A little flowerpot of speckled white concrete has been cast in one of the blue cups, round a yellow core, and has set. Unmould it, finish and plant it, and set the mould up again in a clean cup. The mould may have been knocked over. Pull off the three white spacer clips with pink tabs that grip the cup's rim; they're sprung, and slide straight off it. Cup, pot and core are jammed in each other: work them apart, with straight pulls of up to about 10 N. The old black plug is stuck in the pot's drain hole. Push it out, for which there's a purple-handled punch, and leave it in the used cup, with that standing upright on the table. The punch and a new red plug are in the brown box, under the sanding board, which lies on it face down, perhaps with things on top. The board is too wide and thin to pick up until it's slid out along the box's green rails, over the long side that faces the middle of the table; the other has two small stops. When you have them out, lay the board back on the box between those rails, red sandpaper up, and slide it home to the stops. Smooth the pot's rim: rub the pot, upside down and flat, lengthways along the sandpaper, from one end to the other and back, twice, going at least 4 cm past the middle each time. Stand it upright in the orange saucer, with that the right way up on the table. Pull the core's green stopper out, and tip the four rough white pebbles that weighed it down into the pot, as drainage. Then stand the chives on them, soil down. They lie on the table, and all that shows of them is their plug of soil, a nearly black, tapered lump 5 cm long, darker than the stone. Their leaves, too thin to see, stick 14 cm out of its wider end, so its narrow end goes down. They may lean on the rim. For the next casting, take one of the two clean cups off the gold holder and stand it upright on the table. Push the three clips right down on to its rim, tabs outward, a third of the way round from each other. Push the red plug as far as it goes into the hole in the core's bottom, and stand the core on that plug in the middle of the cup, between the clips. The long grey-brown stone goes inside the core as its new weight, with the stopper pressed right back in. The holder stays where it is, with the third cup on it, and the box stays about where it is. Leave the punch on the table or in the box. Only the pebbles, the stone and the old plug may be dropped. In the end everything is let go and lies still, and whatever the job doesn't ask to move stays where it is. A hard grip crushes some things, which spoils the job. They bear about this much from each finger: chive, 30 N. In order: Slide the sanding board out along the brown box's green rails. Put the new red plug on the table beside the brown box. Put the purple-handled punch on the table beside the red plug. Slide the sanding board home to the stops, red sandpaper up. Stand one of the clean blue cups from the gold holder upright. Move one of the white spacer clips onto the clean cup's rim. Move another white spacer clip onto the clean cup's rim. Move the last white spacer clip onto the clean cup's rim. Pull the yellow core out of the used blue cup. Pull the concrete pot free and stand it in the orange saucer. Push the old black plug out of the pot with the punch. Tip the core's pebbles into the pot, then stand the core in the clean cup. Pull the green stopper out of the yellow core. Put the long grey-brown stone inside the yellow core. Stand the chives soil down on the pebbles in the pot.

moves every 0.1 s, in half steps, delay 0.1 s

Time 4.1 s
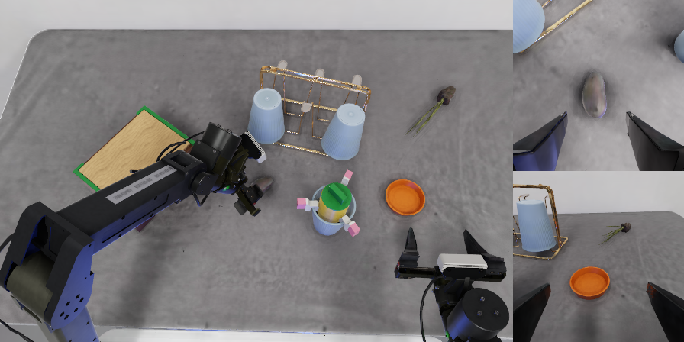C563 R575687310507527596600502492094 L490704343542587527554500416057

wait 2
L510512509500492500500
L519522515500484500500
L519528519502486500500
L515524518502492500500
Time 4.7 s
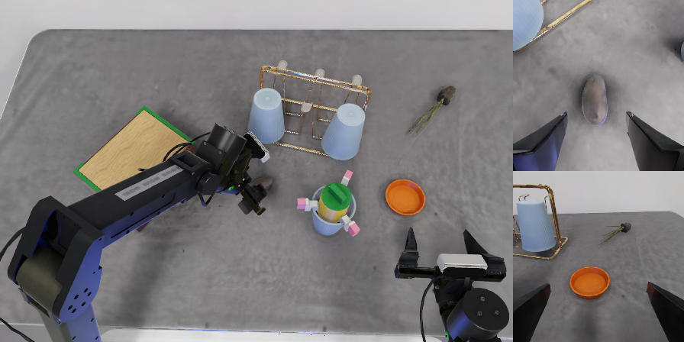C563 R575687310507527596600502492094 L493708344541587528558499419057

L511520516
L508510511
L507508507
L507510507
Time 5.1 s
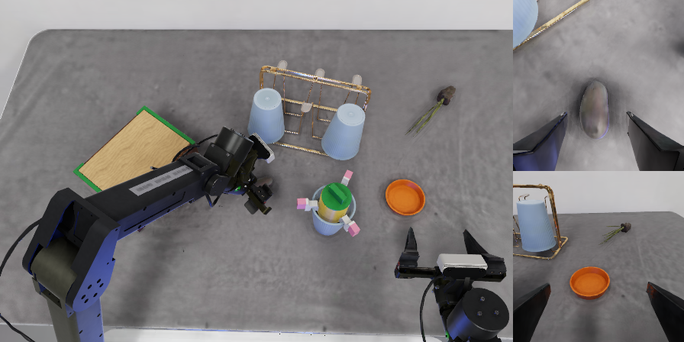C563 R575687310507527596600502492094 L494711346540587528559499419057

L506512509
L506512509
L508512511
L508510509
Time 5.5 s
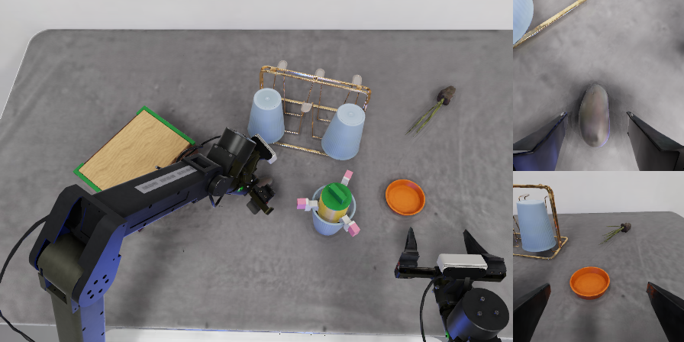C563 R575687310507527596600502492094 L495713346540587528559499419057

L503504506
L501500504
L501500504
L501500504
hold
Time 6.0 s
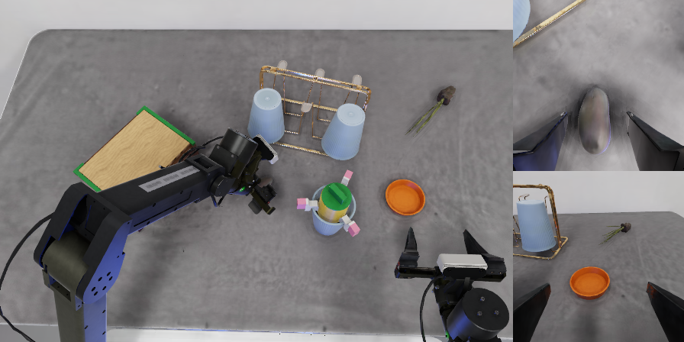C563 R575687310507527596600502492094 L496714347540587528559499419057

hold
hold
hold
hold
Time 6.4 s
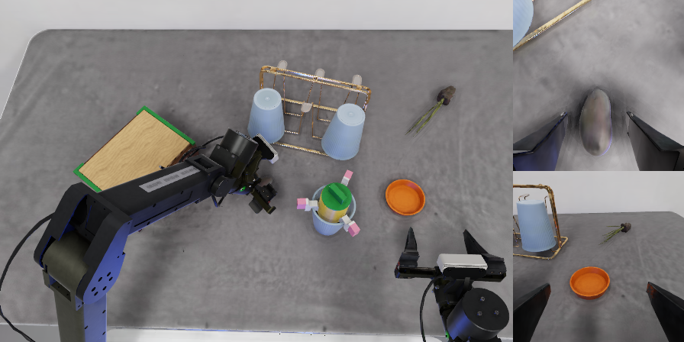C563 R575687310507527596600502492094 L496714347540587529560500420057

L500500500500500500460
L500500500500500500460
L500500500500500500460
L500500500500500500472
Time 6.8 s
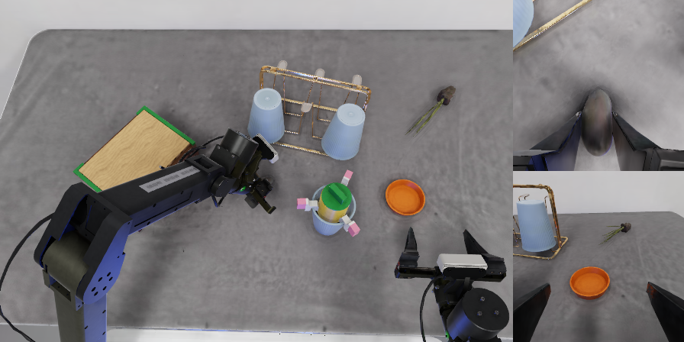C563 R575687310507527596600502492094 L496714347540587530560500420030

L500500500500500500472
L500500500500500500472
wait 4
L500464500
L500428500
L508430474500512500490
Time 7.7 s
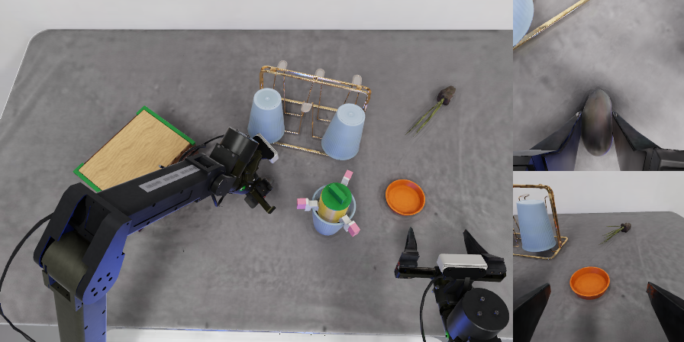C563 R575687310507527596600502492094 L495710347539587529560499420030

L516454451502522498490
L522484425498532500490
L523490421498536500490
L520486440500530498490
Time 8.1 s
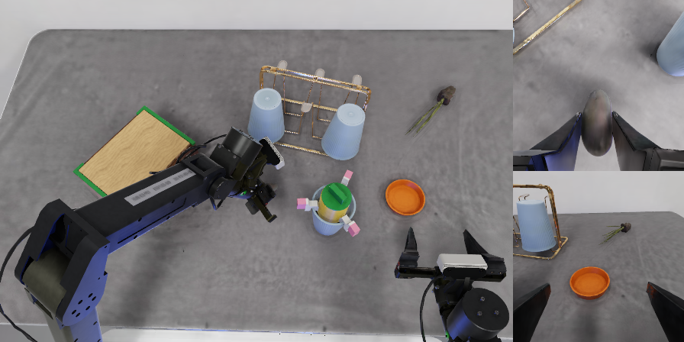C563 R575687310507527596600502492094 L498704338543587524549500413030

L513506465502520498490
L509524480502512498490
L508528487502508498490
L509522490501506496490
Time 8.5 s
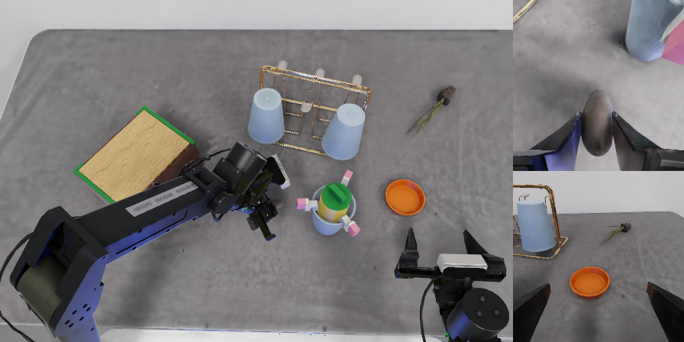C563 R575687310507527596600502492094 L500708331545588519538500408030

L508516497501504496490
L508512499
L506512499
L506512499
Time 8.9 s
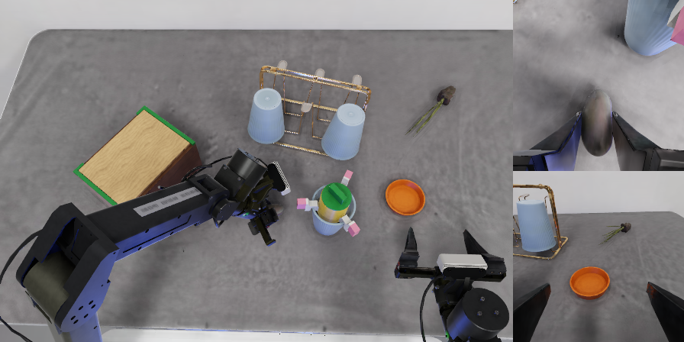C563 R575687310507527596600502492094 L500711331545587519538500407030

L504512499
L504510499
L504506499
L504500499
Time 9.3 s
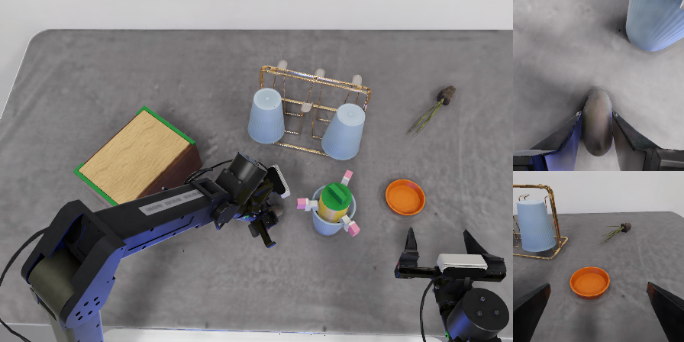C563 R575687310507527596600502492094 L501714331546587519538500407030

hold
hold
hold
hold
L502500498498502500528
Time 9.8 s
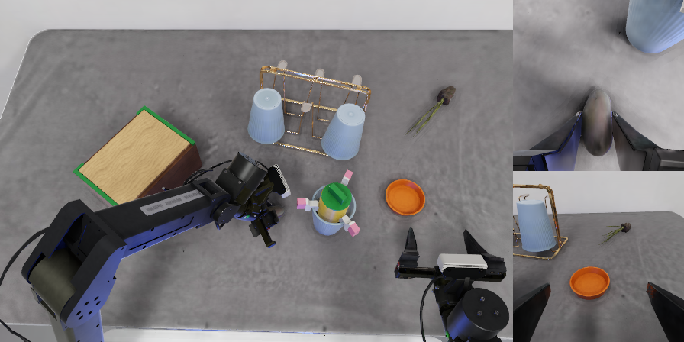C563 R575687310507527596600502492094 L501714331546587519537500407030

L500500498498502500528
L500500498498502500523
L500500500500500500505
hold
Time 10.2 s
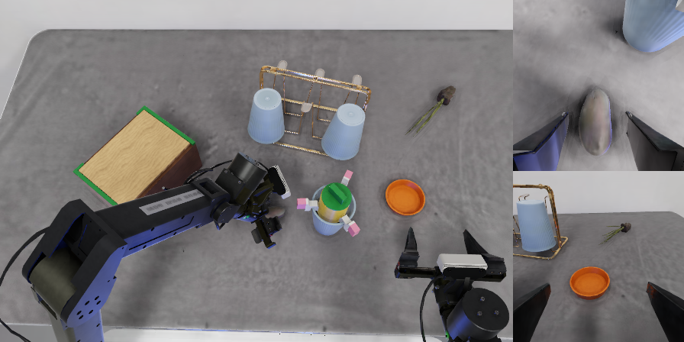C563 R575687310507527596600502492094 L501714330547587518536500407056

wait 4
L483468495
L466436489
L449414496500498502500
L441414502498496502500
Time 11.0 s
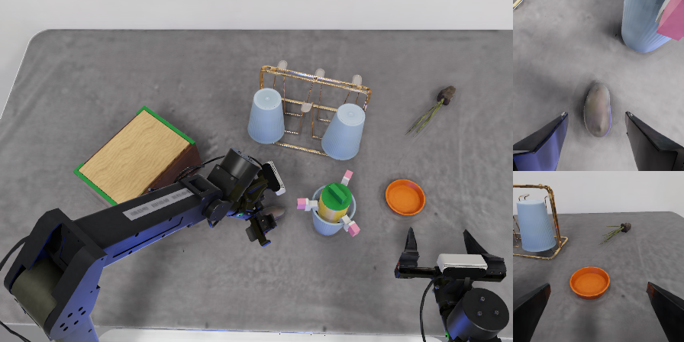C563 R575687310507527596600502492094 L496704330546586519538501407056

L430420518497492505500
L424422531497490505500
L417428536495488507500
L414432532495486507500
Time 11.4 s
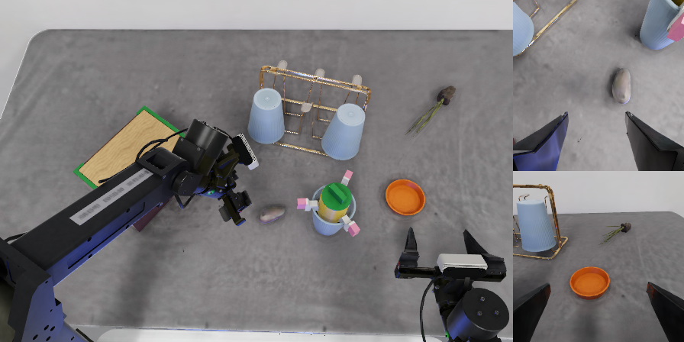C563 R575687310507527596600502492094 L482689337542588523545501411056

L409436527495486507500
L407440524495486507500
L416452518495488505500
L429464514495490505500
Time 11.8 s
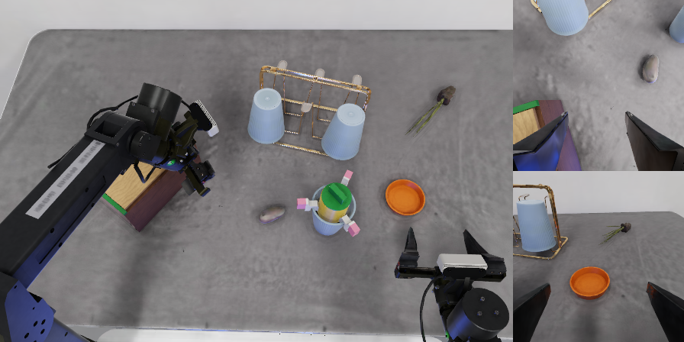C563 R575687310507527596600502492094 L467678344536590525554502416056

L436468515494492503500
L461480507
L459488511496496503500
L453488520496494503500
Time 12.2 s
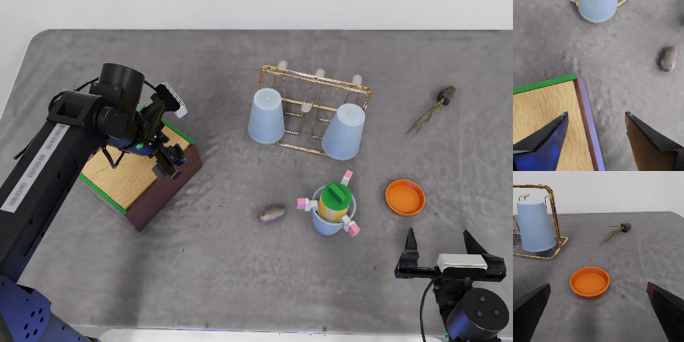C563 R575687310507527596600502492094 L455673347532591526560502420056

L436484531496490503500
L460490517496494501500
L462496516494494501500
L452496526494494501500
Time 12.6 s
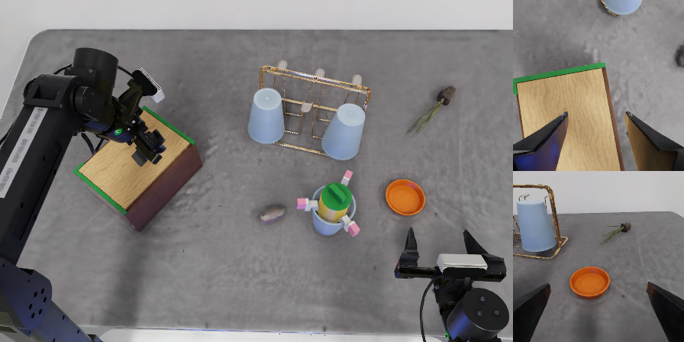C563 R575687310507527596600502492094 L445670353529592527565502424056

L437496535496490501500
L460498517496494501500
L464500516496494501500
L451502522496492501500
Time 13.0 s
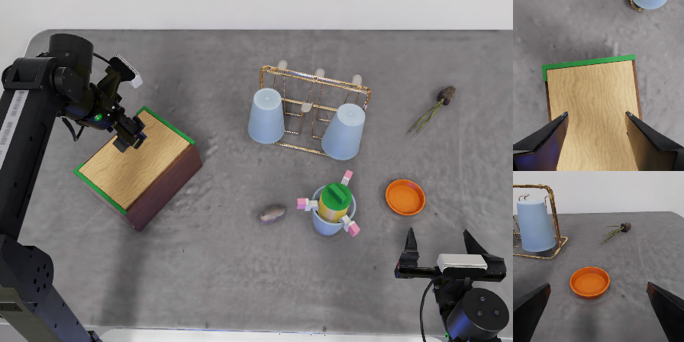C563 R575687310507527596600502492094 L435669359526593527569502428056

L434506529494490501500
L458504515496494499500
L465508510496496499500
L465510512496496499500
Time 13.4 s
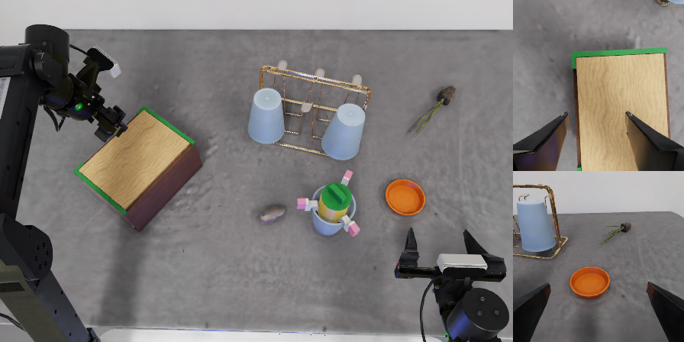C563 R575687310507527596600502492094 L425670364523593527574501432056

L458514513496494501500
L465512510496494501500
L482506503
L490512500
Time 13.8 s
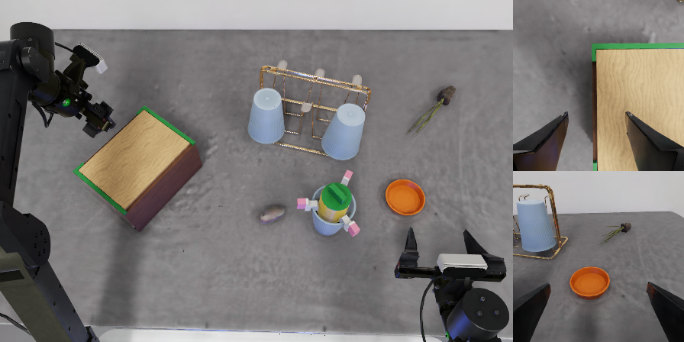C563 R575687310507527596600502492094 L419672367522594527577501436056

L492518499
L492520501
L492520501
L494518501498500498500
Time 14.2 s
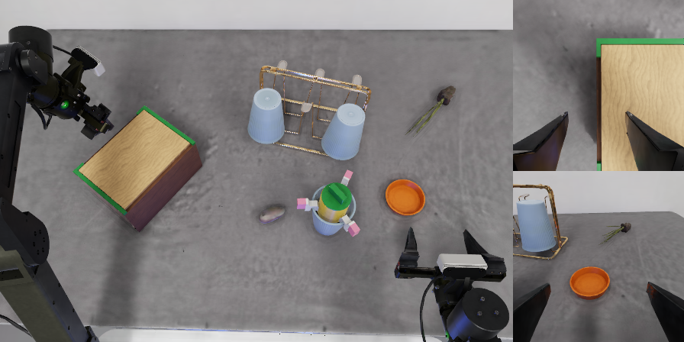C563 R575687310507527596600502492094 L417675367522594527577501436056

L494516501
L494516501
L496514501500500500500
L500508500
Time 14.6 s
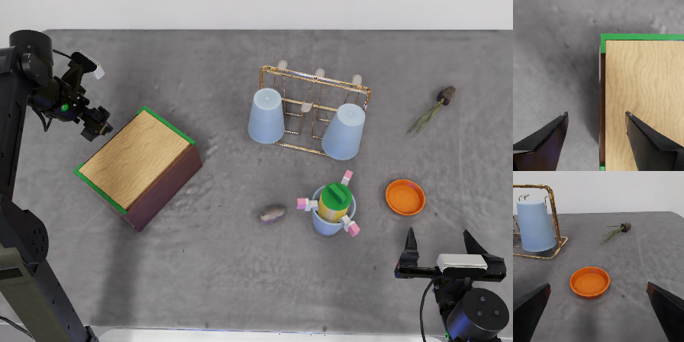C563 R575687310507527596600502492094 L416678368521594526577500437056

hold
hold
hold
hold
L502500498500500498460
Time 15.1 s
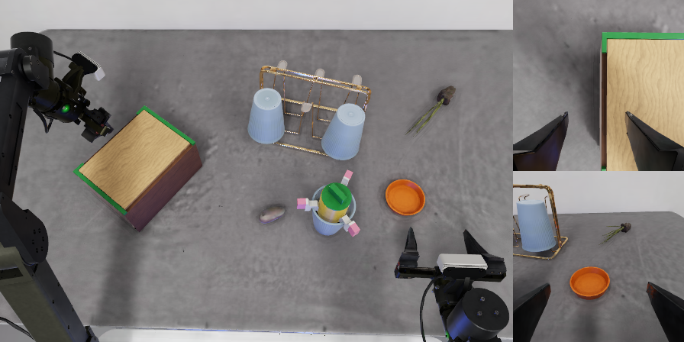C563 R575687310507527596600502492094 L416679368521594526577500437056

L502500498500500498460
L502498500500500500460
L500498500500500500477
L500498500500500500494
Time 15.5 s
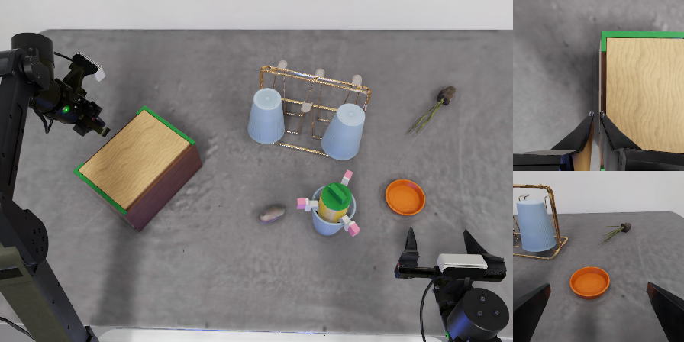C563 R575687310507527596600502492094 L416679368521594526577500436000

hold
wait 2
L502526498
L504552497500502500500
L504558501
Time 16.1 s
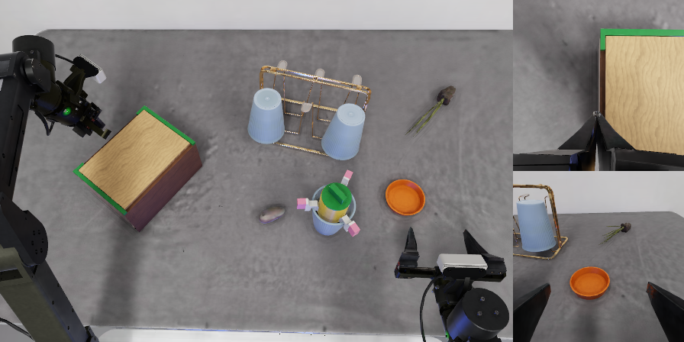C563 R575687310507527596600502492094 L416683366522594525577499436000

L503548506
L503524506
L505508503
L518500489
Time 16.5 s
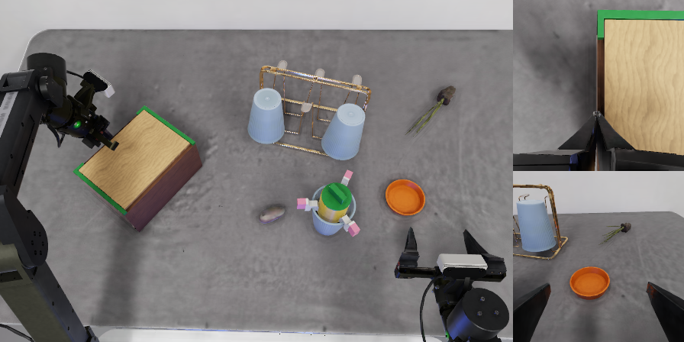C563 R575687310507527596600502492094 L416690366522594525577499436000

L531500477
L534500472
L531502477
L521504482
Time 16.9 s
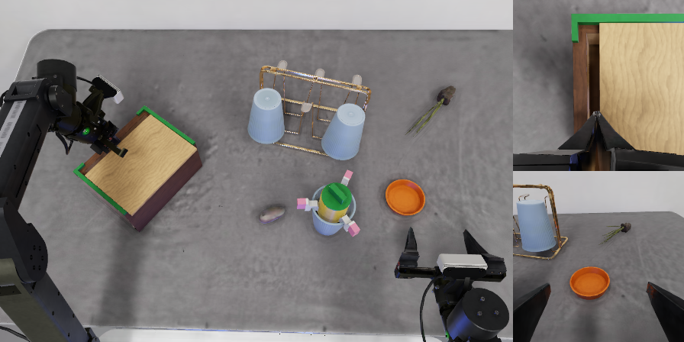C563 R575687310507527596600502492094 L423689362522594526576500435000

L511504490
L511504490
L510504488
L512504488
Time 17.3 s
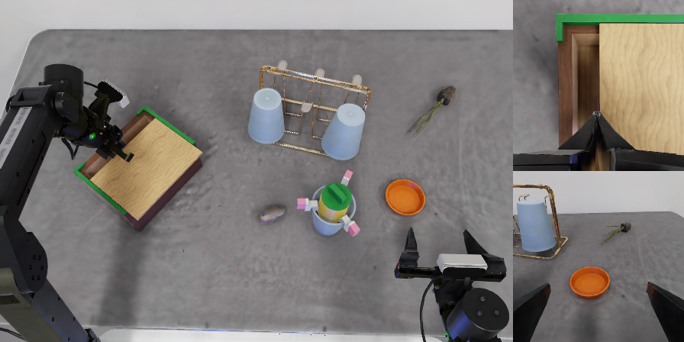C563 R575687310507527596600502492094 L425689360522594526577500436000

L512502488
L512502488
L513504490
L507504493
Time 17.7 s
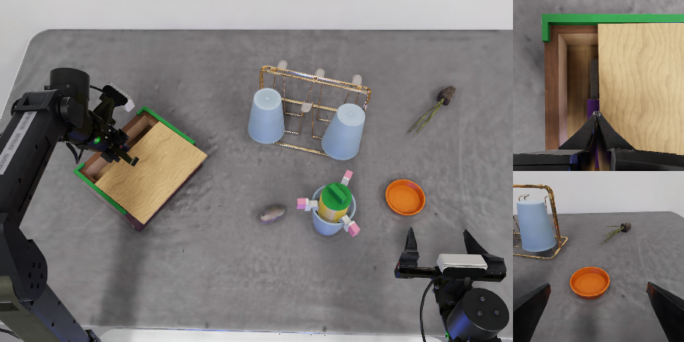C563 R575687310507527596600502492094 L427689358522594526577500436000

L501504496
hold
hold
hold
hold
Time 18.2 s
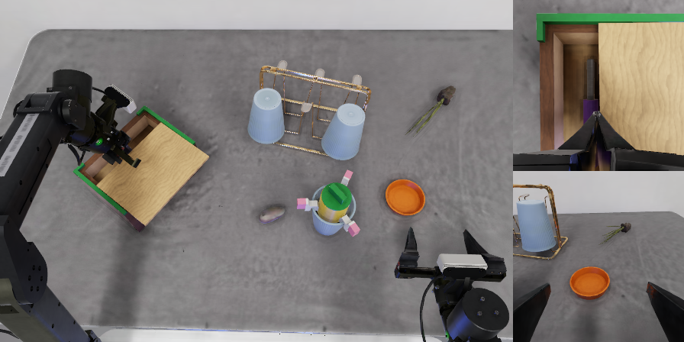C563 R575687310507527596600502492094 L428689357522594526577500436000

hold
hold
hold
R464474506498492514460
R429446514495486531460
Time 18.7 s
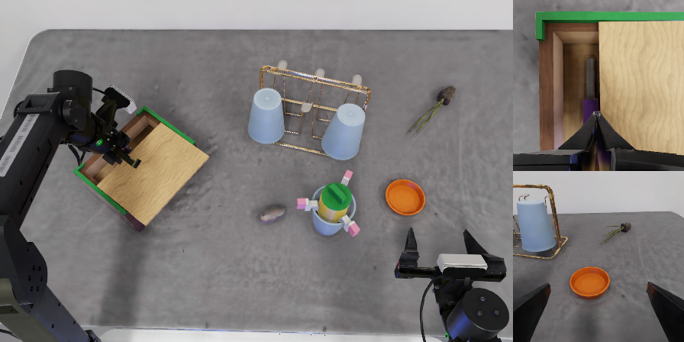C563 R574687310506528596600503493087 L428690357521594526577500436000

R408418517496484539460
R406412518499486541469
R418432509496490535481
R432446505495492529493
